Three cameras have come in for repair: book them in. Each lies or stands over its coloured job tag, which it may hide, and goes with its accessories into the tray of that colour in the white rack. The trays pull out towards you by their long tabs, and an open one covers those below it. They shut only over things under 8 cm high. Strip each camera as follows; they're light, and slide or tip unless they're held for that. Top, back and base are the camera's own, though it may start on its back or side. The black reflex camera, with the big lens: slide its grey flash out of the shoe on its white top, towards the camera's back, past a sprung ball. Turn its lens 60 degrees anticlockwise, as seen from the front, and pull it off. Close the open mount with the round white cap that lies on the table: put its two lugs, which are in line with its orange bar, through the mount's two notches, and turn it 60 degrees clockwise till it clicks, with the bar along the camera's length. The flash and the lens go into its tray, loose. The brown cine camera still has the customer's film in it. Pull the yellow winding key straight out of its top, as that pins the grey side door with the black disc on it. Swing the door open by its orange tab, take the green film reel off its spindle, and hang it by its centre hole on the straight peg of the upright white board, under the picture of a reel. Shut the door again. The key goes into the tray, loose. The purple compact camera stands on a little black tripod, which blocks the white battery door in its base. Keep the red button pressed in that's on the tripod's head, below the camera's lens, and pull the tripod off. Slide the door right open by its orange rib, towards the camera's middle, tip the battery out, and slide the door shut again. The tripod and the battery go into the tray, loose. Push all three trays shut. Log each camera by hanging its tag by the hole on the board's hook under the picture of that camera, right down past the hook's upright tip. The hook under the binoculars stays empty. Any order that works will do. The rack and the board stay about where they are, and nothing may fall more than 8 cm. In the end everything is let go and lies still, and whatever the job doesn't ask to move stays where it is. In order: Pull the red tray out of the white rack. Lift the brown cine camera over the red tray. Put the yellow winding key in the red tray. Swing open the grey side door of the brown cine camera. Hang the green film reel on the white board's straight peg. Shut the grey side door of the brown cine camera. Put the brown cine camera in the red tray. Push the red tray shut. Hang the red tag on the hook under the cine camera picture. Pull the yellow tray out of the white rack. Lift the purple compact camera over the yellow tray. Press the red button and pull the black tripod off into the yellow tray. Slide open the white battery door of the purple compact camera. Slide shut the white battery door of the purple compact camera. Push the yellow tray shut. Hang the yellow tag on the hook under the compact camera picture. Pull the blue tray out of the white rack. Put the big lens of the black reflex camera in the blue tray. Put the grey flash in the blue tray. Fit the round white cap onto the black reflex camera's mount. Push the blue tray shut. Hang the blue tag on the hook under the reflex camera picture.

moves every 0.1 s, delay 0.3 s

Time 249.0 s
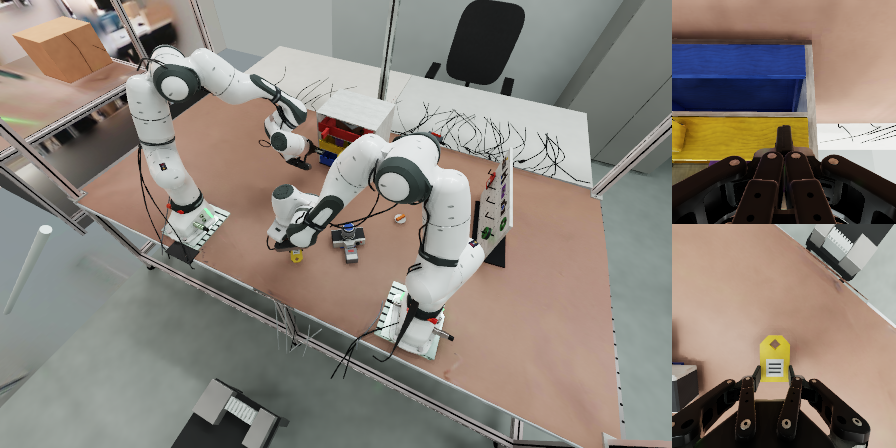C553 R456757405500600500401500485047e541614375 L476730532536565567412500547000e372608471

R499501501
R498502501
R498502501
R498502500
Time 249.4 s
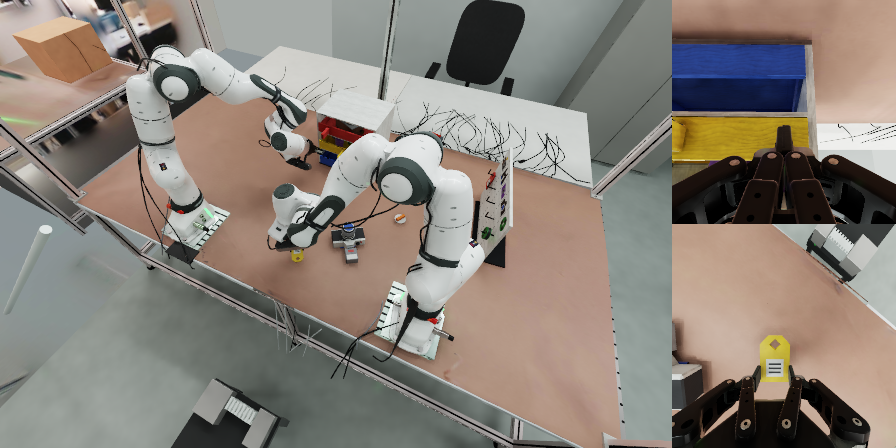C553 R457755404500600501401500485047e542613374 L476730532536564567412500547000e372608471

R498502500
R498502500
R498502500
R498502500
R498502500
R498502500500520500490 L502500486497501502514
R498502500500541500490 L505499472494501504508
R498502501500551500490 L517501465493501505519
R497501501501551500490 L527502465493501504507
R496500501501548501490 L534506469494500504511
R495499502501547501490 L542510475495500503513
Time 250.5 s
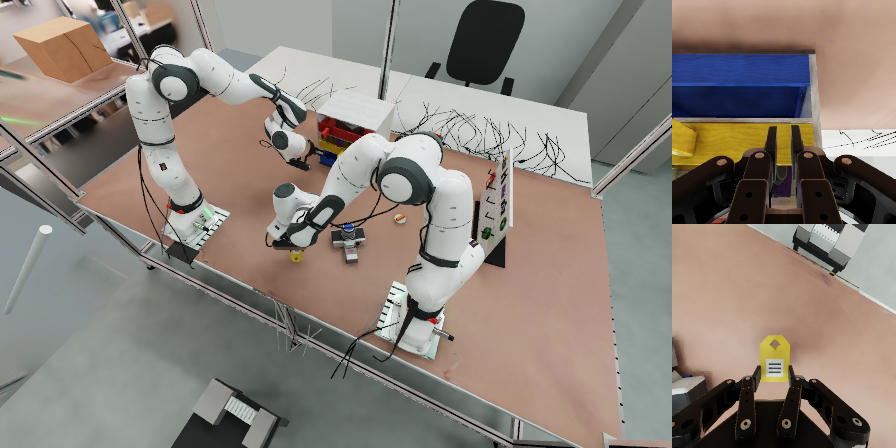C553 R457756404500600500400500507047e542613374 L477730528534568564412500547011e372608470

R495497503502547501490 L548516479496500503512
R495496504502547501490 L551522482496499504511
R495495504502547501490 L553528484496499504512
R495495504502547501490 L555530486496499504512
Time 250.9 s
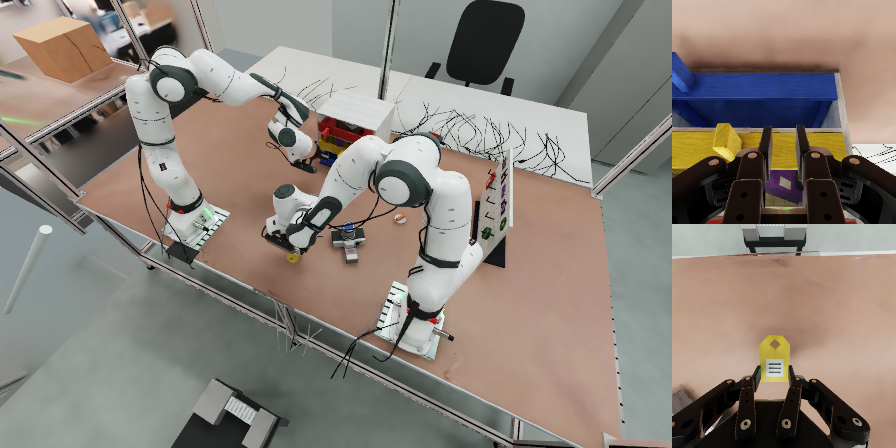C553 R458757404501600499416501554047e540613373 L484729517533574558412501548027e373609469

R495494504503547501490 L555531488496499504511
R495494504503547501490 L554533490495499505506
R496493503503547501490 L554534492495499505505
R496493503503546501490 L553535494495499505505
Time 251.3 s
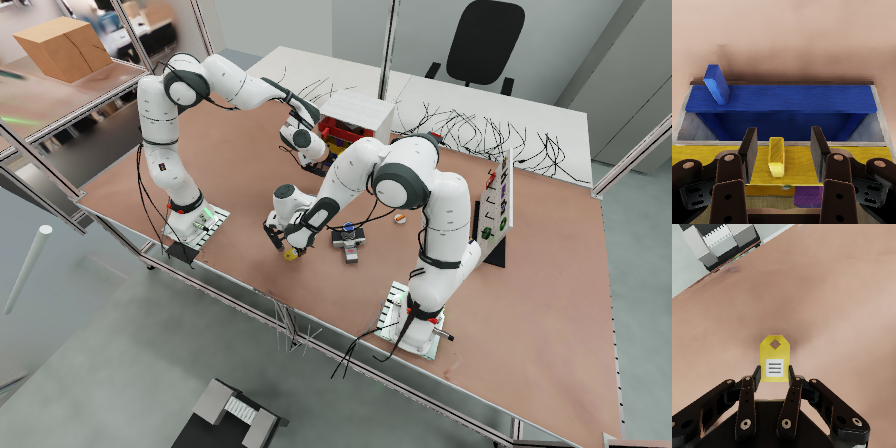C553 R458758404501600498455502589047e539613371 L498734510531579553413501549045e383615472

R496493504503553501490 L550541499494499505500
R496493504502560501490 L547546503493499506500
R496493504502545501490 L534539505495498505500
R497493504502547501490 L526539510498498503500
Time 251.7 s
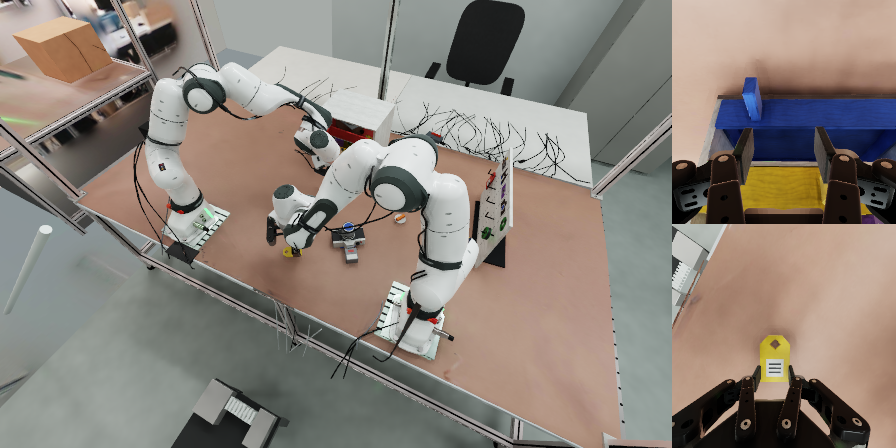C553 R457758404501600499495501600047e538613370 L509739508528583548413501549050e391623475

R497493504503553501490 L519539513
R497492504503562501490 L515538514
R497492503503566501490 L513537516
R499488502502553501490 L512533515
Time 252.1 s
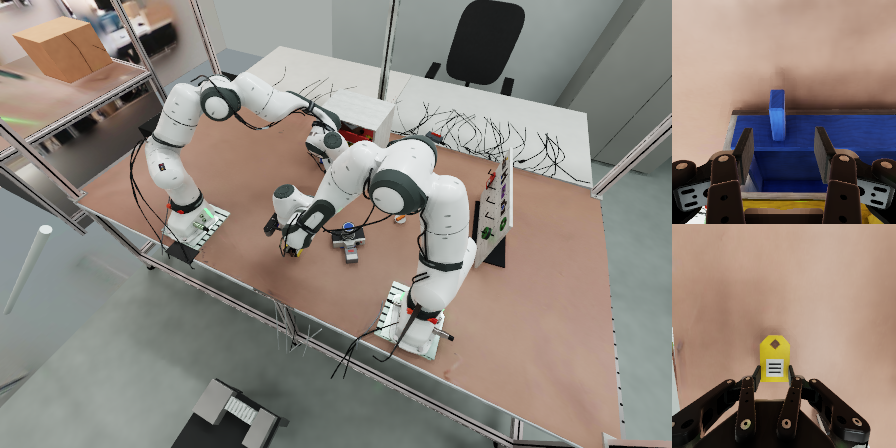C553 R457758404501600498551501586047e536613368 L518749509525587543413501549050e399633480

R502484503502540500490 L512528513
R512478505502532500490 L511522509
R522473507502530499490 L510516506
R534469508501528498490 L509513505
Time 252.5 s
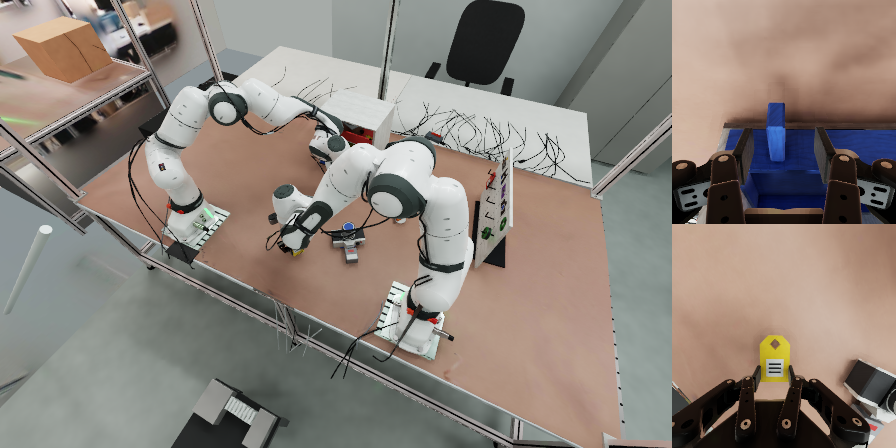C553 R457757404501600499587500549047e536612366 L519755512524587542412501548050e402638481

R543468507501527498490 L507512504
R540472504501522498490 L507512504
R542473504502521499490 L506513503
R544475504501520499490 L506512503
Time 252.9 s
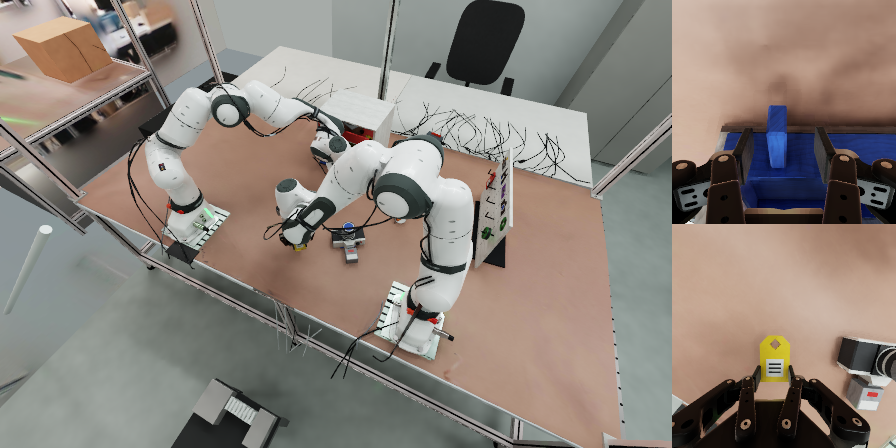C553 R463752407502600498598498519047e541609363 L520756513524587542412501547050e403640482

R547475506501520499490 L505509502
R551475507501520499490 L504505502
R551475508502519499490 L502500502
R552475508502519499490 L500497502
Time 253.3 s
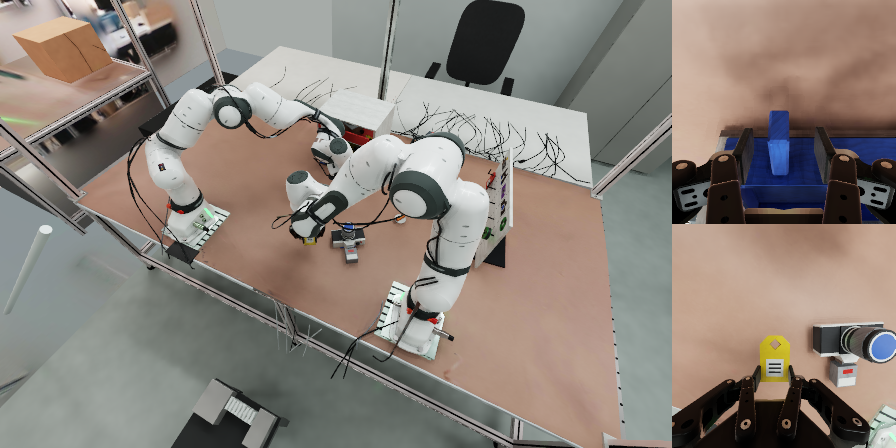C553 R473746409504600498600496503047e548605360 L521759513524587543412500548050e404642482

R541479506502514500490 L498496502
R541480506503513499490 L497497501
R543480507503514499490 L496498500
R548479509503515498490 L496498499
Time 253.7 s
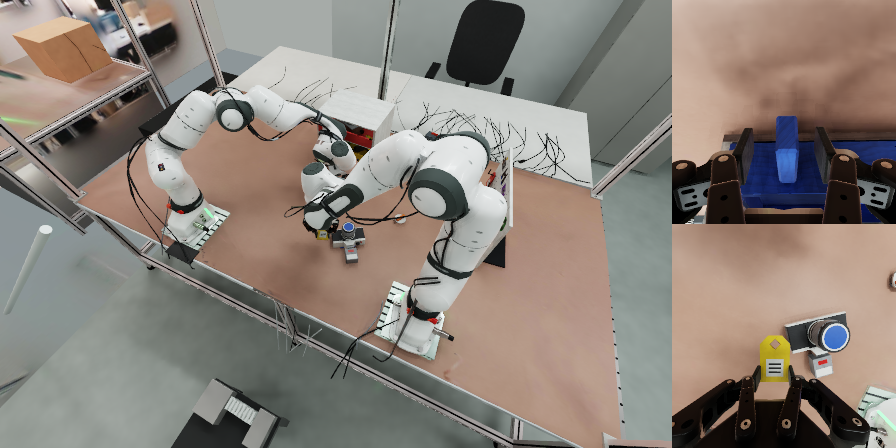C553 R486741412505600497599495486047e557602357 L523760514524587544413499549050e405644482

R541482509504512498490 L496498499
R543481510504512498490 L497498499
R545481510504512498490 L497498499
R550480511504513498490 L497498498
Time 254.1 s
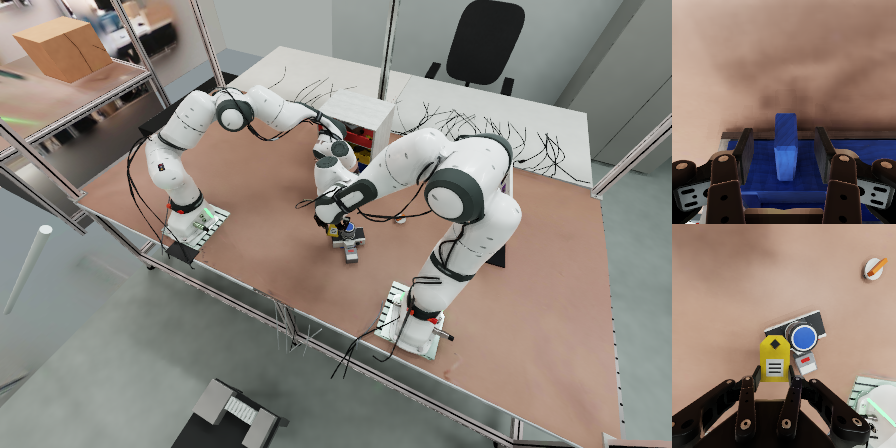C553 R498737414505600495596494472047e566600353 L523760514524586544412500548050e405644482

R542482510504511498490 L497498498
R543482510505511498490 L497499498
R545482510505512498490 L497500499
R549481511505513498490 L497500499
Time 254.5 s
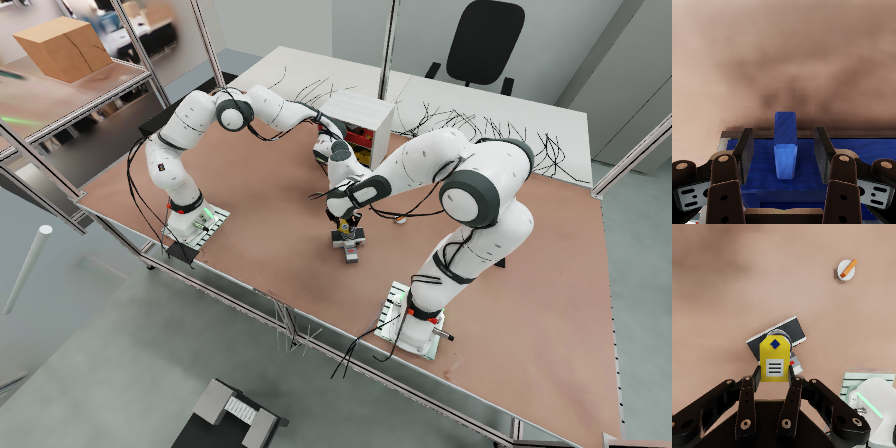C553 R508734416506600494593493463047e572599349 L523760514524586545412500548050e405644482

R541484509504511498490
R543483509504511498490
R544483509504511498490
R549482511504512497490
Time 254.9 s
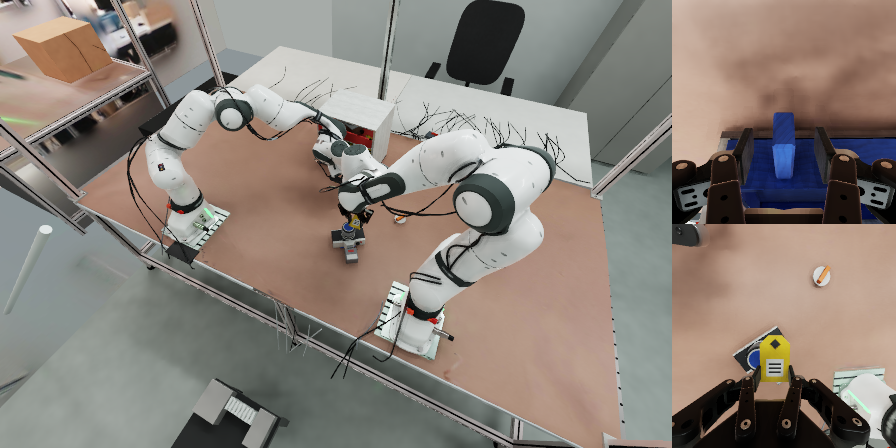C553 R521730419506600494588492453047e579599344 L522760514524586545412499548050e405643481

R541484509504510498490
R543484509505511498490
R545484509505511497490
R550484510505513497490
